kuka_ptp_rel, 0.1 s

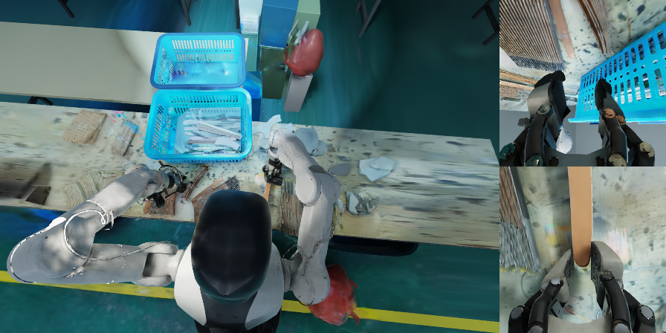R joints 35 -88 -68 -64 -97 -25 -81, 402 -126 48, -49 9 -87, 12 99 4, 19. L joints 83 62 -75 -133 158 27 10, 323 259 151, 27 -32 -91, 77 64 0, 33. Camera 77 -45 1072, 35 2 -94, 8 -100 1

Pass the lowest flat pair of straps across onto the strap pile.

R: PTP_REL {A1 -0.62, A2 0.31, A3 -0.07, A4 0.09, A5 0.59, A6 -0.62, A7 0.90}
R: GRIP(2.8)
L: GRIP(34.2)
